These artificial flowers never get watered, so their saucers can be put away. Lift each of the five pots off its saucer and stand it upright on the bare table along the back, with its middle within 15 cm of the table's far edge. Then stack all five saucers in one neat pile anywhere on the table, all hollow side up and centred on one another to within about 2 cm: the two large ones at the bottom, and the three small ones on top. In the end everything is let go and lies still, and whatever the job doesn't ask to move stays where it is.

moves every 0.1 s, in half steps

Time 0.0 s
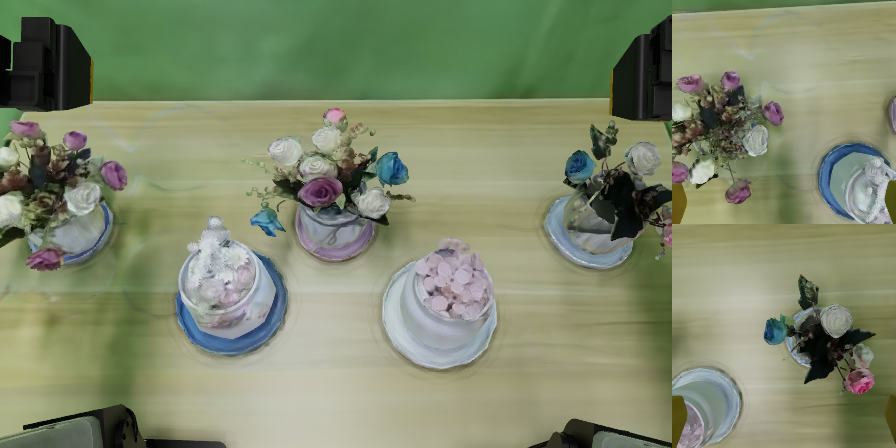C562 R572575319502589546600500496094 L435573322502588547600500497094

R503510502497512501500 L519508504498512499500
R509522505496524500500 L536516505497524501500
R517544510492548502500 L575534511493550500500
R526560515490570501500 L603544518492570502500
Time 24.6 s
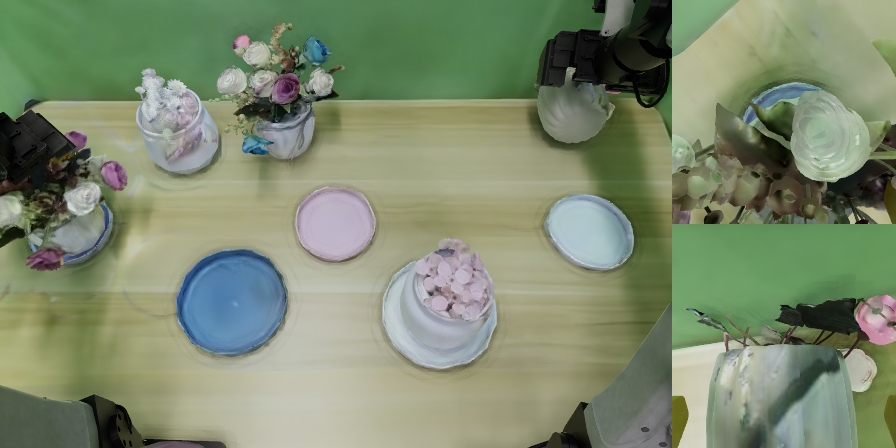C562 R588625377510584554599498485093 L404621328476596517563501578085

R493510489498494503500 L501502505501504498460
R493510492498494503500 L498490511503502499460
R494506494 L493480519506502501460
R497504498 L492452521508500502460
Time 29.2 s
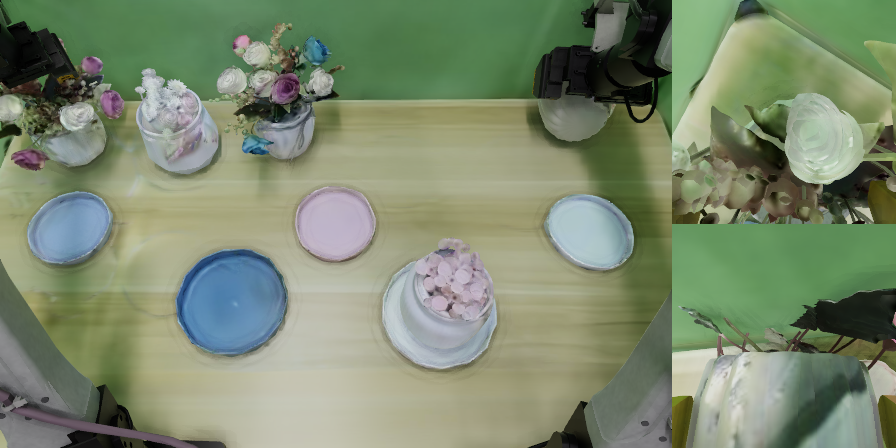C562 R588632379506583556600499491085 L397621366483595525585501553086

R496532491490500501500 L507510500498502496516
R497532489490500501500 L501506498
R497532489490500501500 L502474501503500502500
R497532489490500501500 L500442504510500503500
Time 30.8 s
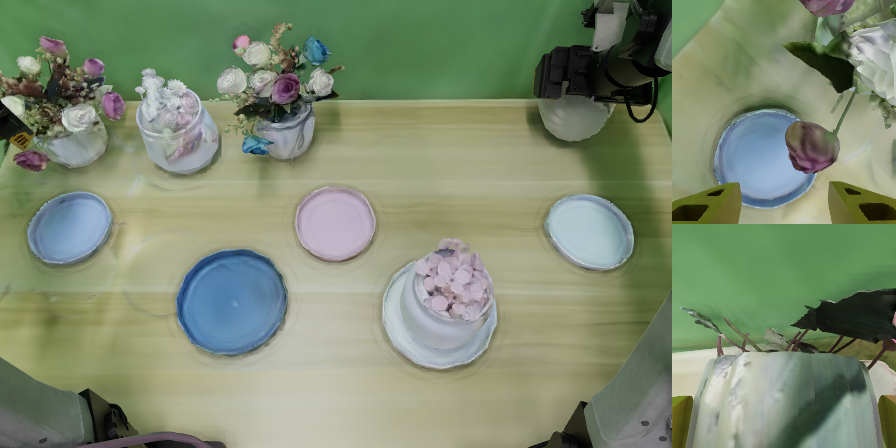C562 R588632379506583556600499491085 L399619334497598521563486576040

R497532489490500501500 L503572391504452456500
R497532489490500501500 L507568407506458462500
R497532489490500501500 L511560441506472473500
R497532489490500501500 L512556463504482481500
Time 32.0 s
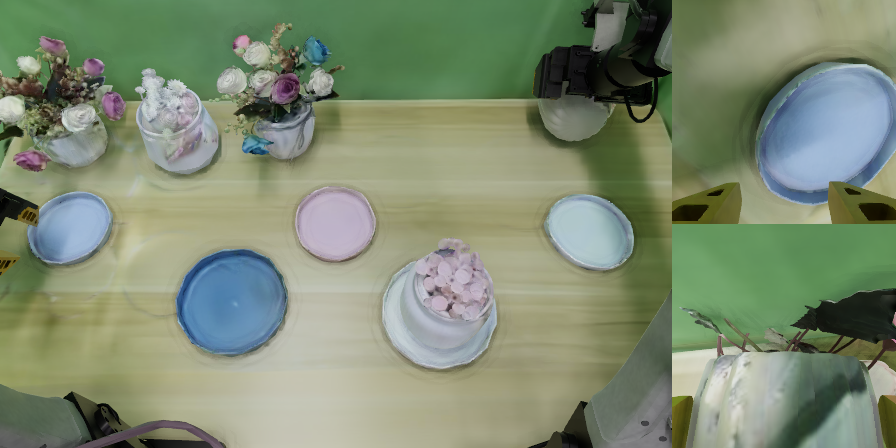C562 R588632379506583556600499491085 L400635318512596523540474588040

R497532489490500501500
R497532489490500501500
R497532489490500501500
R497532489490500501500
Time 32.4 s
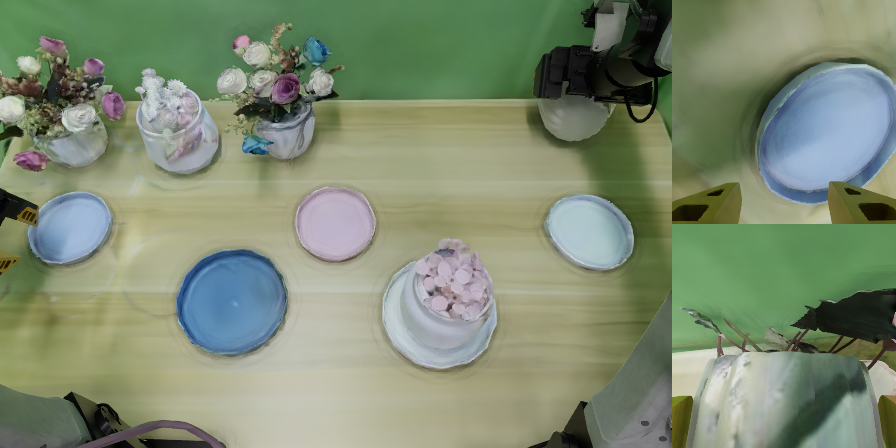C562 R588632379506583556600499491085 L400635318512596523539474588040

R497532489490500501500
R497532489490500501500
R497532489490500501500
R497532489490500501500
R496536491490500501505
R496540491490500501505
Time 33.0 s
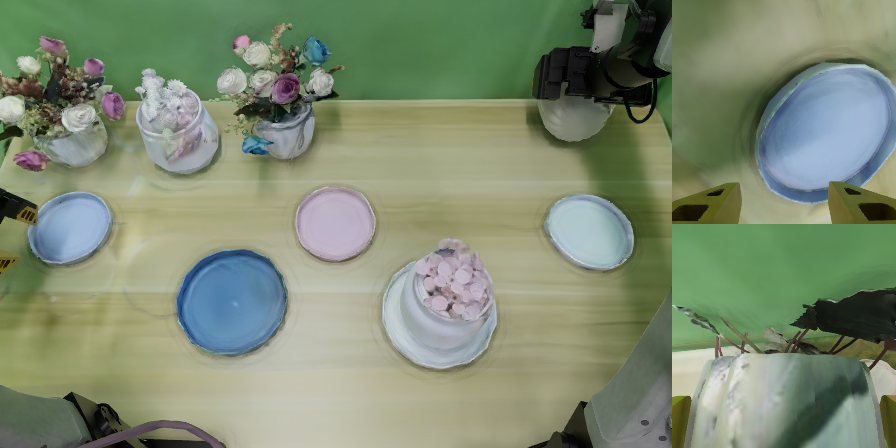C562 R588634379506583555600499491088 L400635318512596524539473588040

R496540491492500502500
R499522490
R499490495
R500478496506500497500
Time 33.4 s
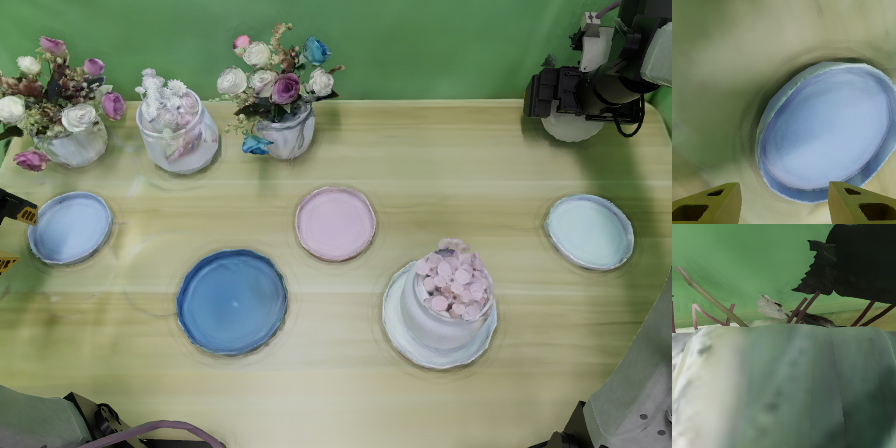C562 R588641377504586550600500491090 L400635318512596523539474588040

R500478488505500499500
R499472486506500497500
R498464483508500498500
R500462479508500498500
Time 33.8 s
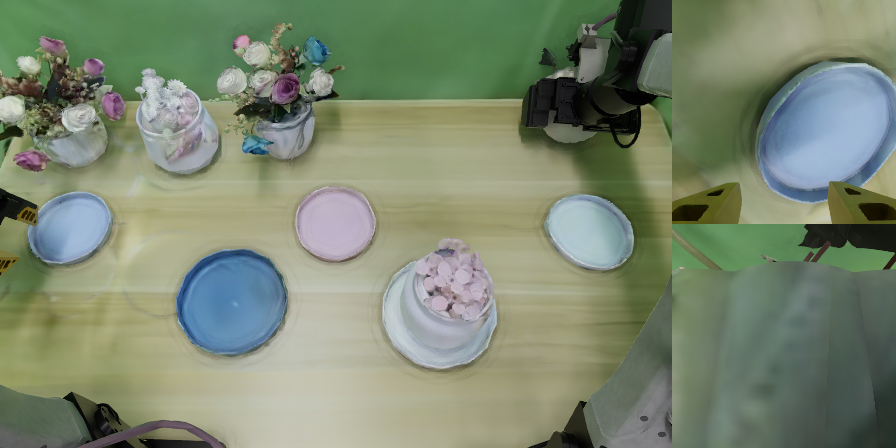C562 R587644374504587549600500491090 L400635318512596523539474588040

R500456479508500498500
R501452482509500496500
R502448492512500495500
R505442503514500496500
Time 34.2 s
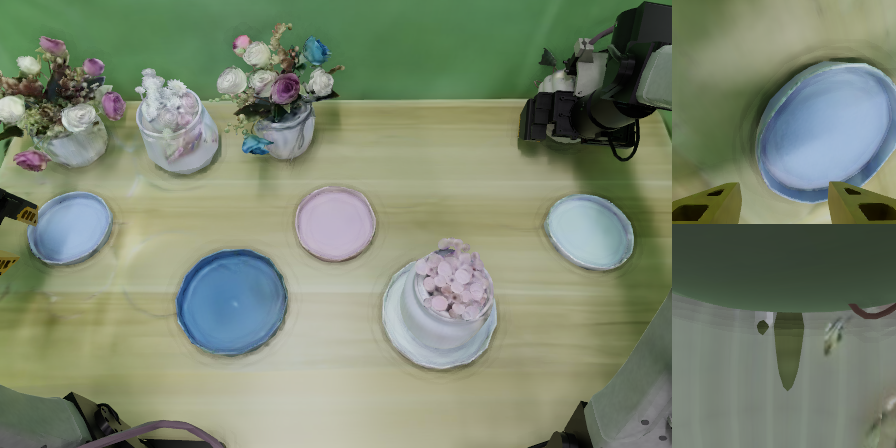C562 R586646370504589546600501491090 L400635318512596523539474588040

R507438508515500495500
R507436508515500495500
R507436508515500495500
R507436511516500496500
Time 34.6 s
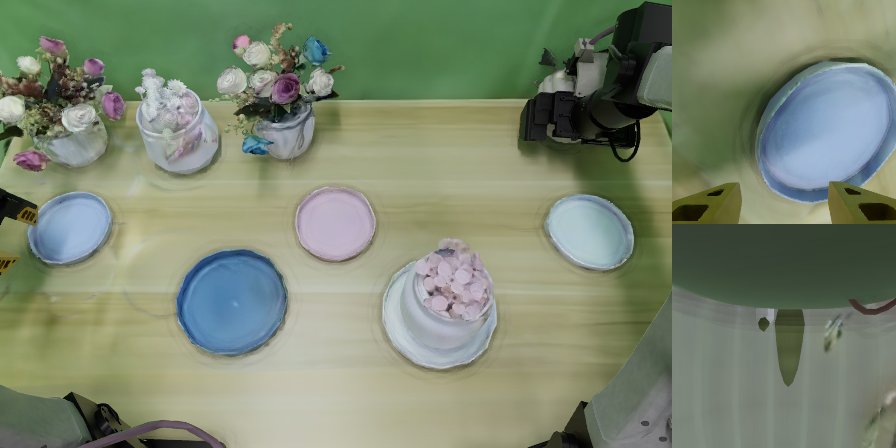C562 R586644370504588547600500491090 L400635318512596523539474588040

R507440511514500496500
R506456510511500497500
R501476505
R501492503
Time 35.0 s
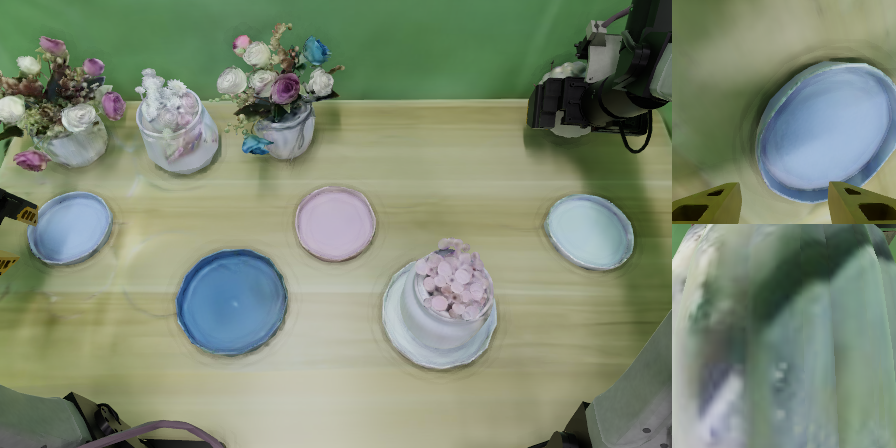C562 R587638371505585552600499491090 L400635318512596523539474588040

hold
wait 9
R499486502
R499474502
R500460507497500501500
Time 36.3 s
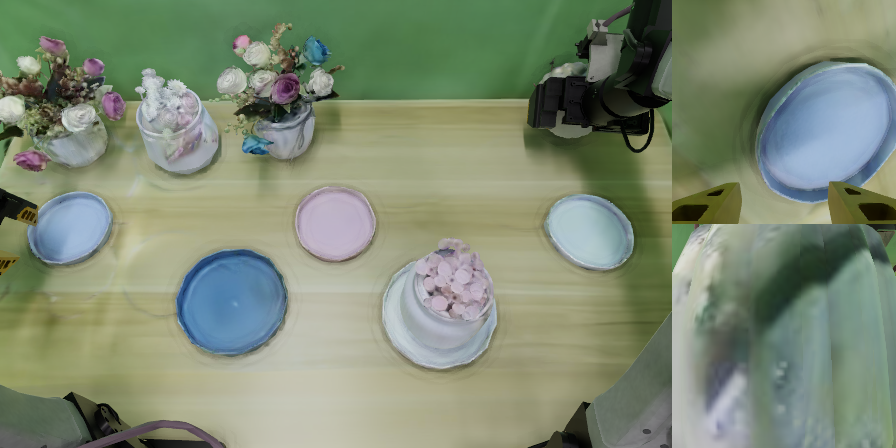C562 R587637370505586551600499491090 L400635318512596523539474588040

R502448517496500500500
R506458538496498500500
R505480547491496499500
R503518539488496500500
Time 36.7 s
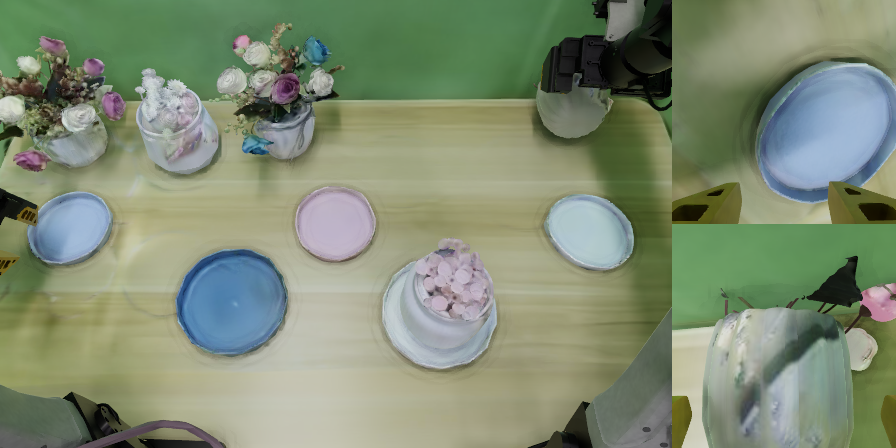C562 R589625376505586552600499492090 L400635318512596523539474588040

R498556524483498502500
R493574508482498503500
R494568506487500502500
R495560504490500501500
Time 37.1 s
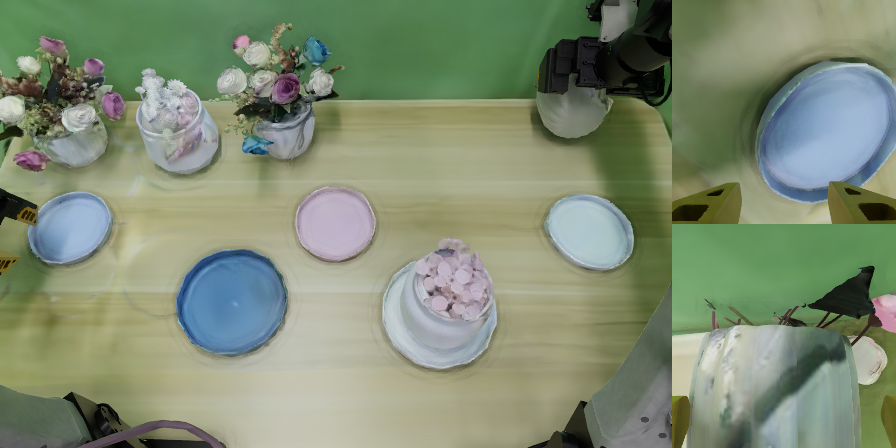C562 R589629378504587549600500492090 L400635318512596523539474588040

R496558502490500501500
R495566497488500500500
R493570496488500500500
R493568492487500502500
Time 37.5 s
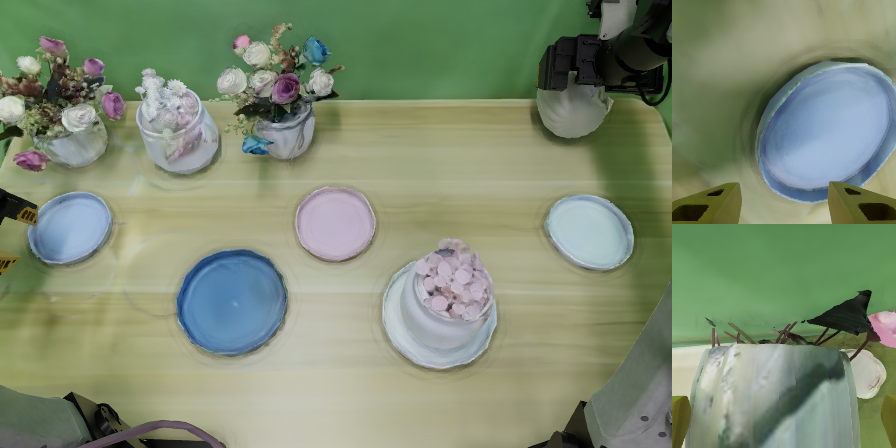C562 R589629380504586551600499492090 L400635318512596523539474588040

R494568487483500502500
R492568486483500502500
R492568486483500502500
R494566487483500502500
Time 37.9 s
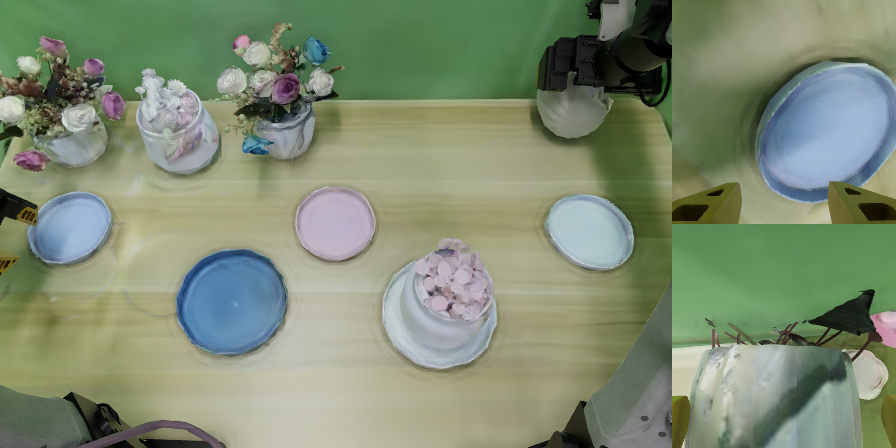C562 R589630380504586551600500493090 L400635318512596523539474588040

R494566487483500502500
R495556488486500501500
R497532489491500499500
R498512492
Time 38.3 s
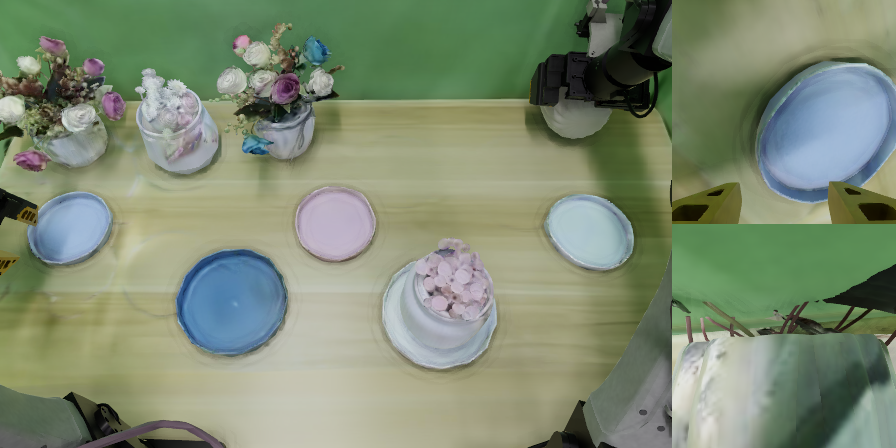C562 R589637378503589546600501493090 L400635318512596523539474588040

R497506494
R498504496
hold
hold
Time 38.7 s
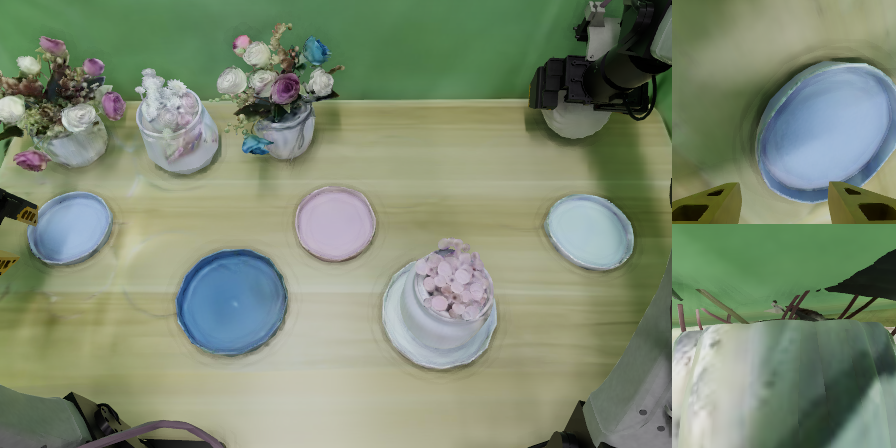C562 R589638378503589545600500492090 L400635318512596523539474588040

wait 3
R499498502
R499496502
R497496501
R499498502
R499498502500500500495
R499498502500500500495
R499498502500500500490
R499498502500500500495
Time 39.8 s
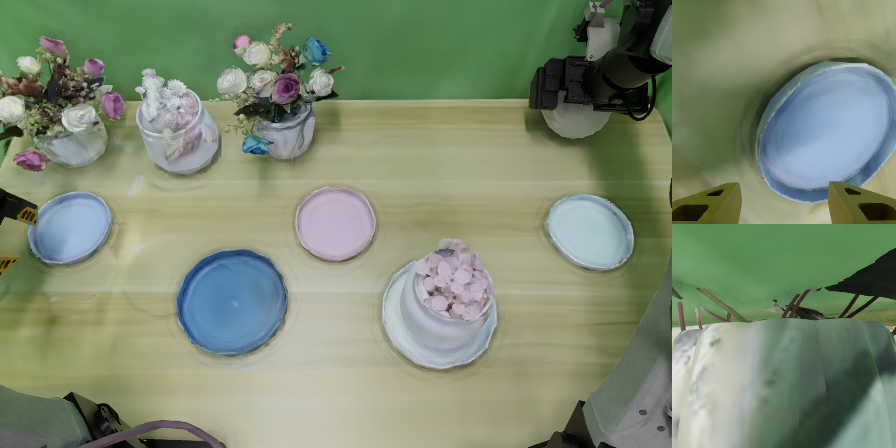C562 R589638378503590544600500493089 L400635318512596523539474588040

R499496502500500500495
R499498497500500500495
R499496495501500498505
R499496486
R497496477
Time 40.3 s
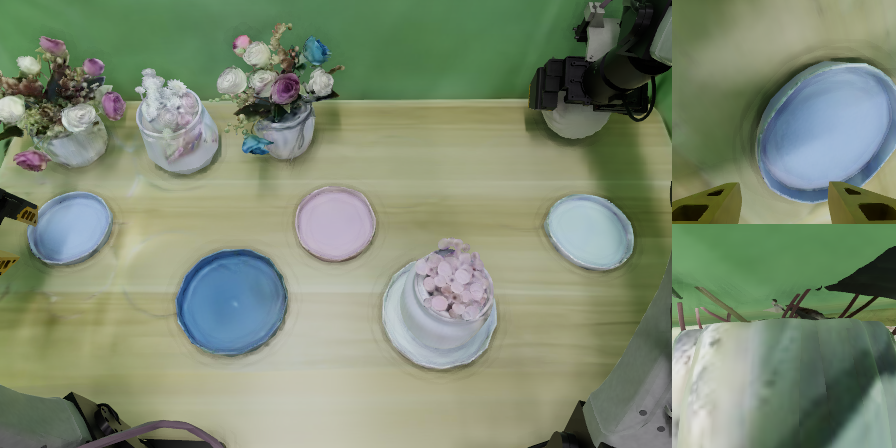C562 R589638377504589545600500493089 L400635318512596523539474588040

R495496469
R497496461
R498494460
R498494460
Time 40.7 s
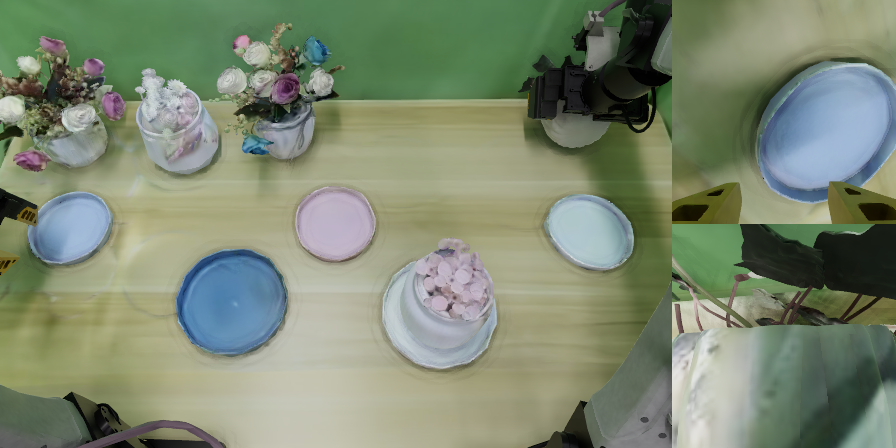C562 R587638373504589545600500493089 L400635318512596523539474588040

R501492470
R504492481
R507492488
R506490490
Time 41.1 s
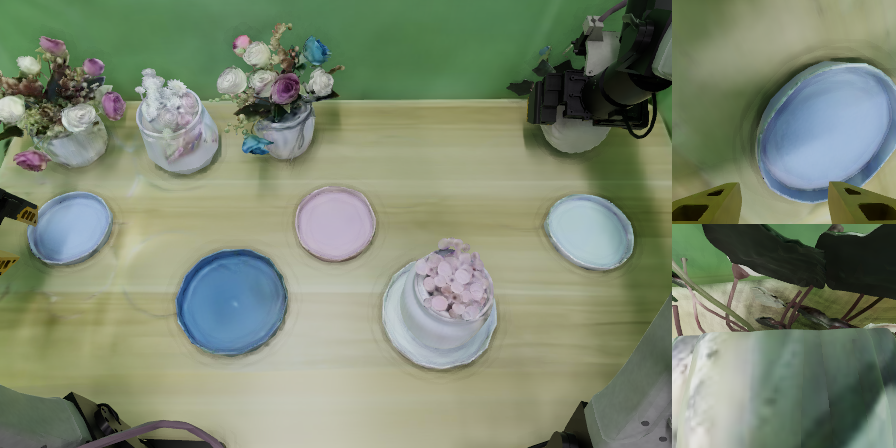C562 R587638371503590544600500493089 L400635318512596523539474588040

R506492490
R507492492
R505492496
R504492500
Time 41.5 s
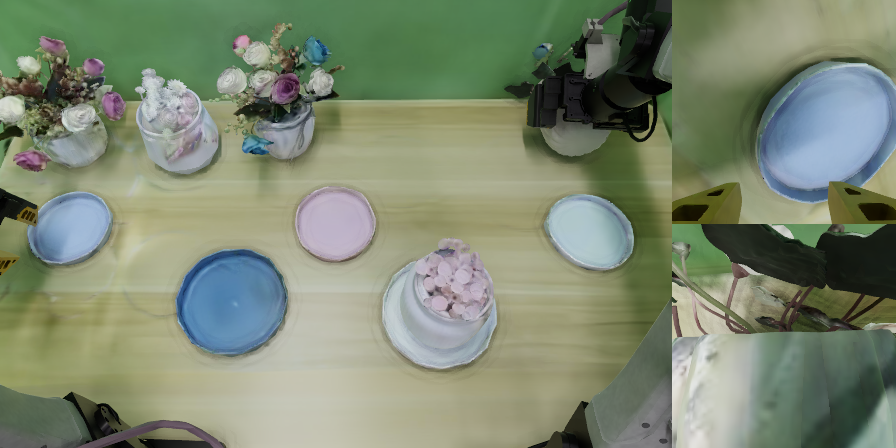C562 R587638370503590544600499494089 L400635318512596523539474588040

R504492500
R503492502
R503492502
R505492503
R505492503
R505492503
R505492503
R503492502
R502492504
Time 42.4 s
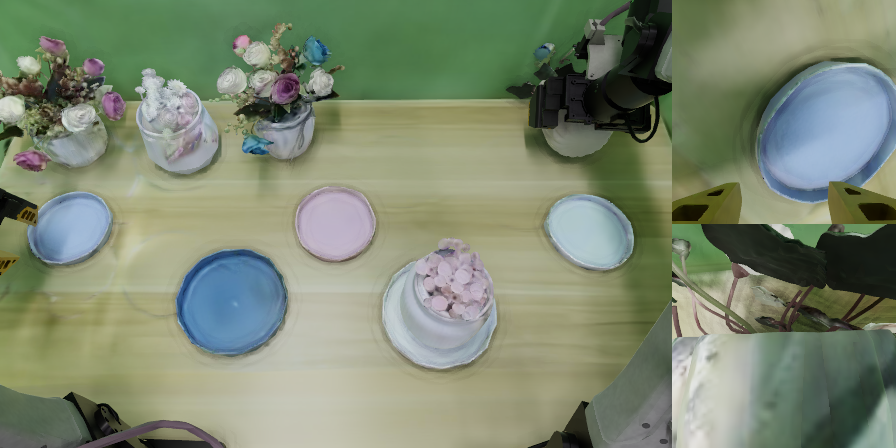C562 R587638369503590544600500493089 L400635318512596523539474588040

R500492504
R500492504
R499494497502502501490
R502494489
R502494485502514501490
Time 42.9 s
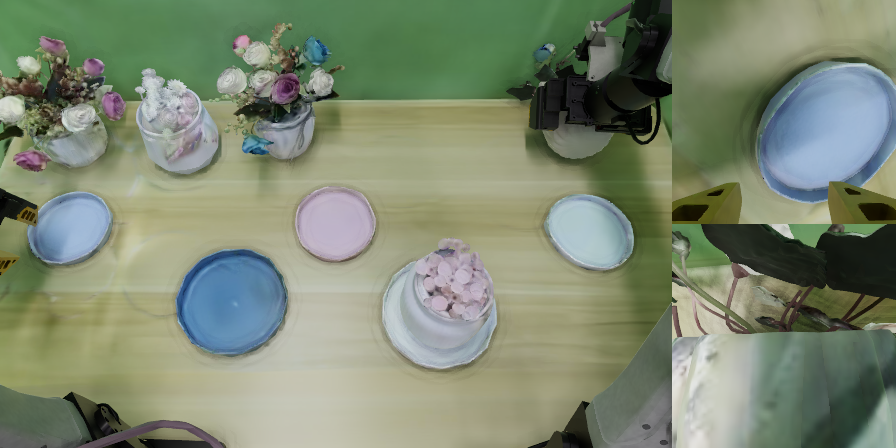C562 R587638368503590543600500493089 L400635318512596523539474588040

R505496484503526499490
R506496485503542502490
R506496485502556501490
R505498487496570507490
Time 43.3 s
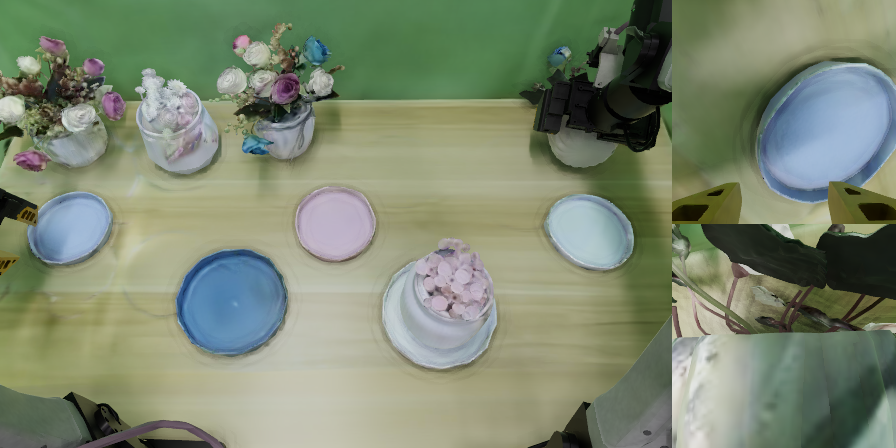C562 R589638364511591541597500474089 L400635318512596523539474588040

R503498488491580511490
R503498488485588519490
R509502496483596522490
R511508513484598528490
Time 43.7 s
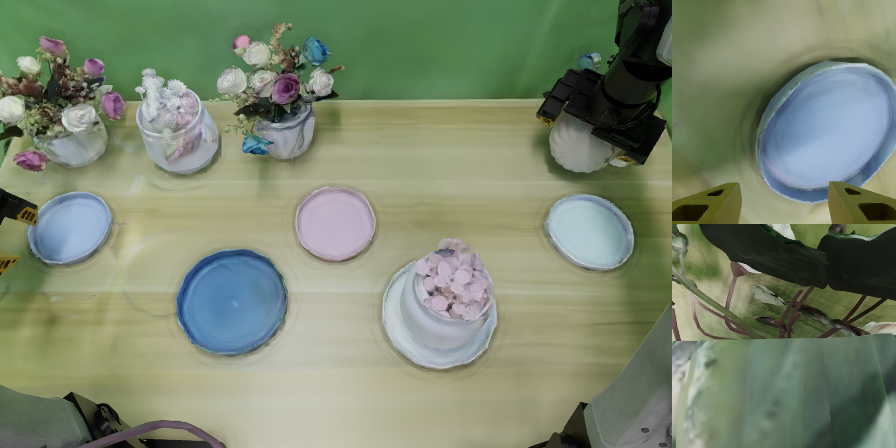C562 R589636359515596523578502438089 L400635318512596523539474588040

R504518521484596535490
R501522522486592540490
R496528519488588549490
R496532514490578554490
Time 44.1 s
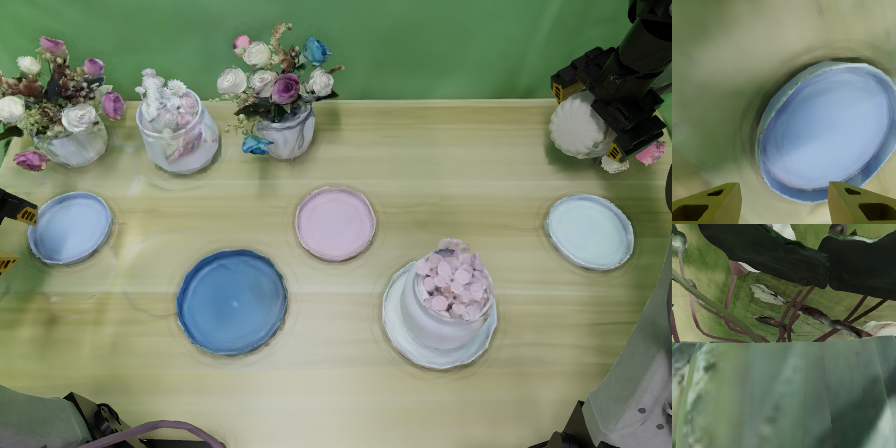C562 R589633361504599512545509411089 L400635318512596523539474588040

R494538510489568556490
R490542506489550556490
R485548503487536555490
R480552498484520548490
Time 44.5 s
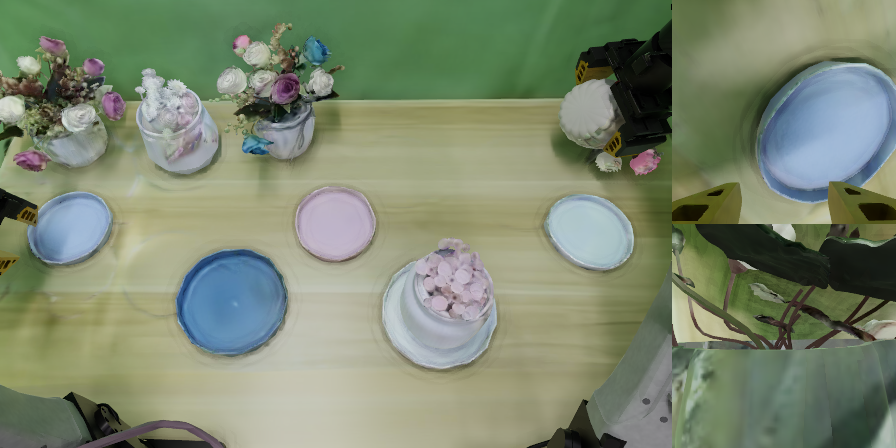C562 R591630363485598514520517403089 L400635318512596523539474588040

R479558497482510543490
R477560496484506532490
R475560495486504524490
R478560494485502519490
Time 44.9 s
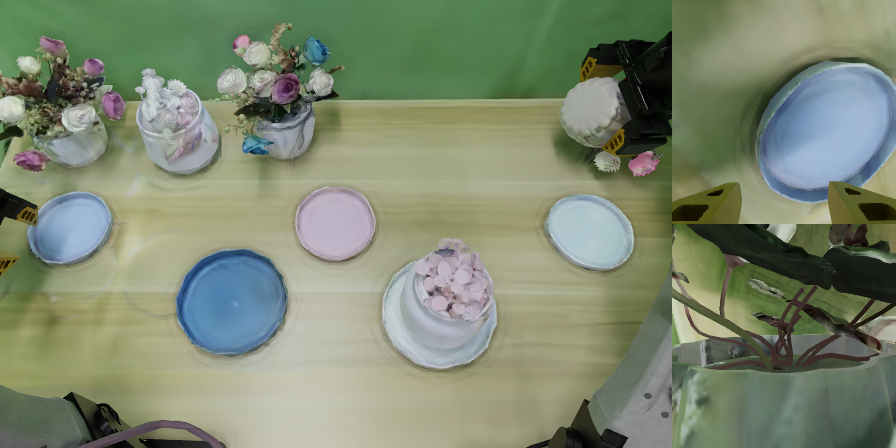C562 R591630363476596513516517403089 L400635318512596523539474588040

R478560494486502517490
R478560494486502517490
R478560494485502514490
R482556494486502513490
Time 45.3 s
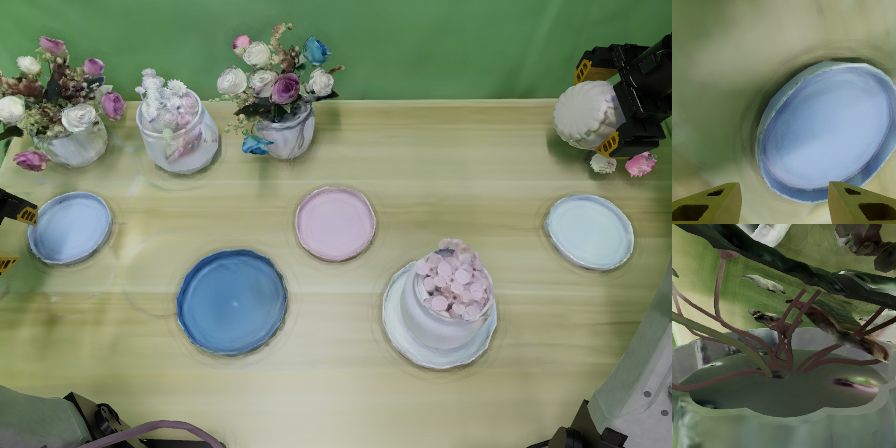C562 R588633363470595512515517403089 L400635318512596523539474588040

R492548493487502506490
R501534494490502501490
R508522493493502496490
R508522493493502496490
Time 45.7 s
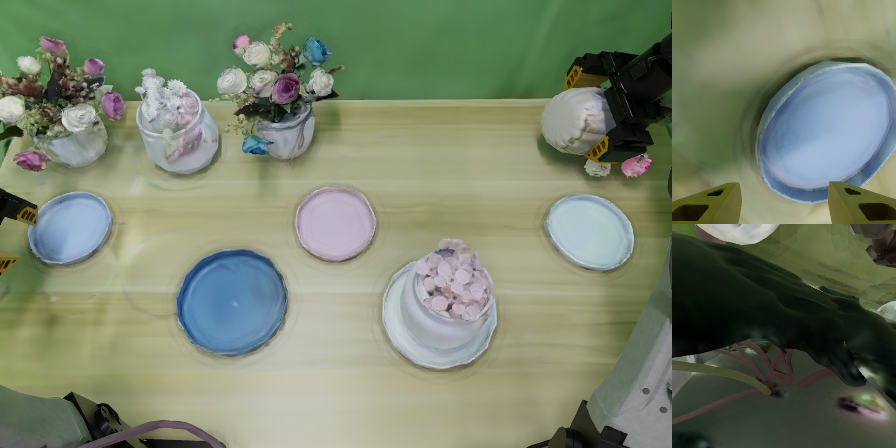C562 R587635363467594510515516402089 L400635318512596523539474588040

R508522493493502496490
R508520493493502496490
R510514494494502494490
R510512494496502495490
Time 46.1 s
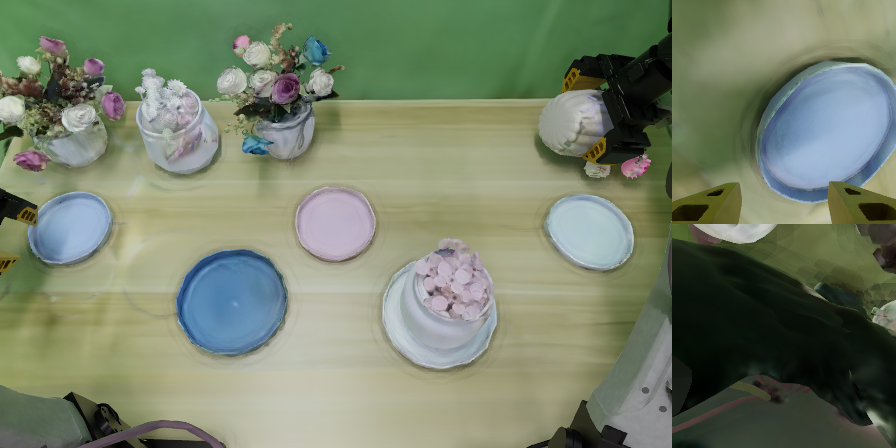C562 R586636363467594509514515402089 L400635318512596523539474588040

R510512494496502495490
R510512494496502495490
R509512492496502495490
R509512492495502497490
R508512491493502496490
R509512492495502497490
R510512494496502495490
R508512493495502497490
R507514492496504486490
R506516494498506476490
R501518491498506464490
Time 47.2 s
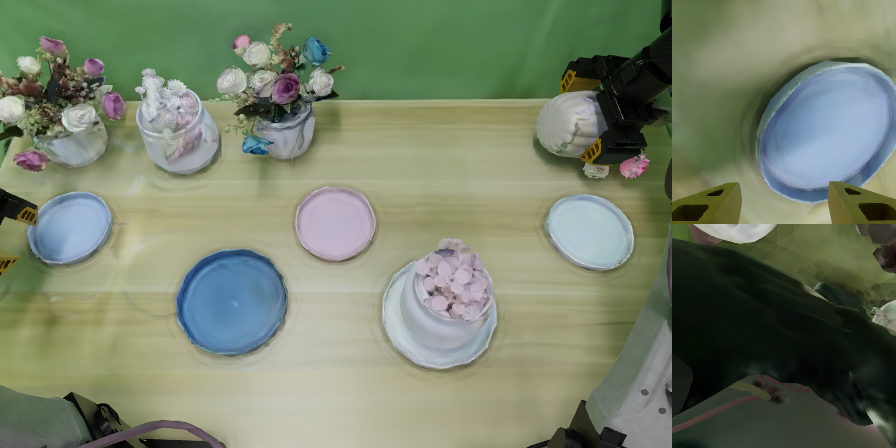C562 R586637363473596510514514402089 L400635318512596523539474588040

R499514490499504458490
R498504487502502453490
R496492486504502449490
R496488486503500442490
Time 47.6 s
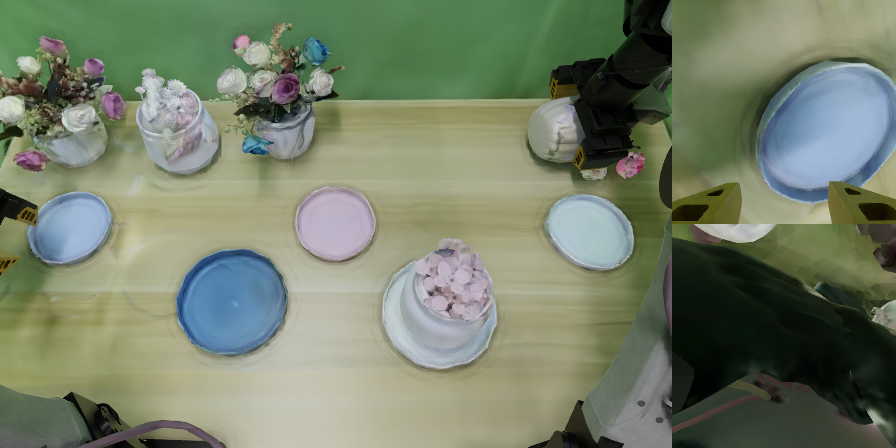C562 R585639363496599513516514402089 L400635318512596523539474588040

R498482487505500436490
R497478489505496431490
R497476489506496430490
R497474489507494428490
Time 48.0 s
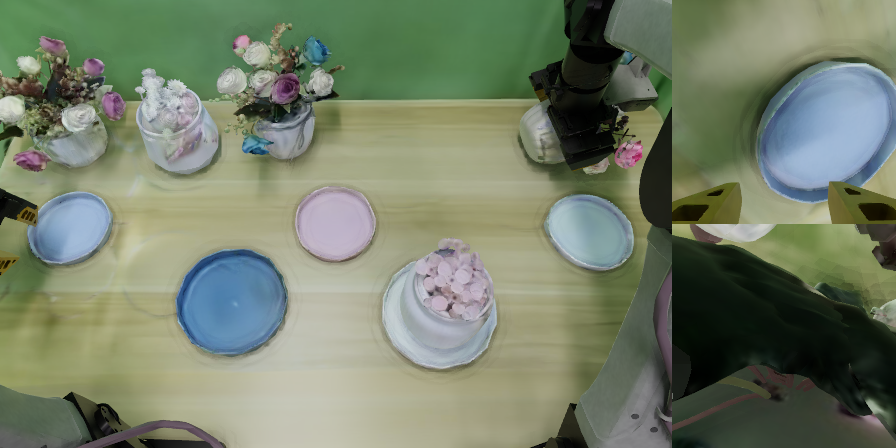C562 R582638363528594517522511403089 L400635318512596523539474588040

R497472489510494427490
R497472489511492428490
R494472490511492428490
R494472490512492431490
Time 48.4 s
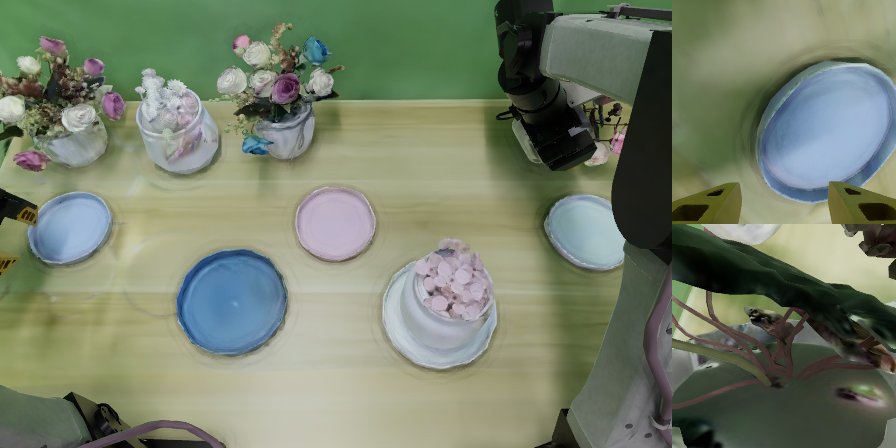C562 R580636364560575526530509405089 L400635318512596523539474588040

R492474491511492433490
R487476490511492437490
R485478489507492439490
R487484490506492441490
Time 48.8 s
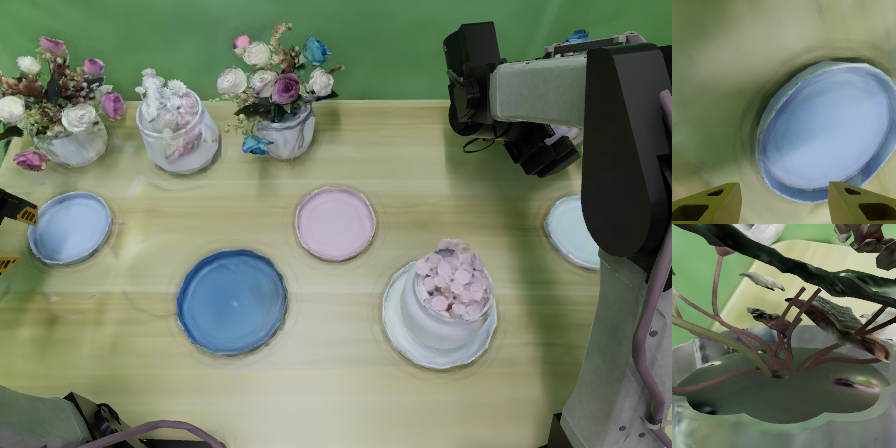C562 R578634364581547535535509407089 L400635318512596523539474588040

R486486492502494444490
R487492490498494448490
R485494489494496450490
R485498489488496456490
